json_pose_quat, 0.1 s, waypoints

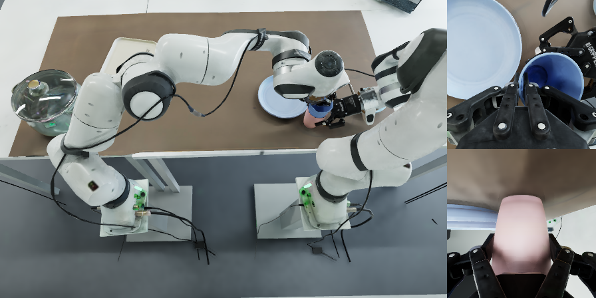R 265 -370 56, -6 90 -42, -100 -7 0, 73. L 284 -337 120, 28 -20 -94, -43 -90 6, 8. Camera -251 -1 930, 40 0 -92, -2 -100 0
{"right": {"position": [0.265, -0.370, 0.056], "rotation": [0.367, -0.618, 0.575, 0.391], "gripper": 0.073}, "left": {"position": [0.284, -0.337, 0.120], "rotation": [0.070, 0.961, -0.212, 0.162], "gripper": 0.008}}

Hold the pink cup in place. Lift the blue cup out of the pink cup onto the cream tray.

{"right": {"position": [0.264, -0.372, 0.056], "rotation": [0.365, -0.617, 0.575, 0.394], "gripper": 0.033}, "left": {"position": [0.285, -0.334, 0.174], "rotation": [0.063, 0.963, -0.210, 0.159], "gripper": 0.000}}
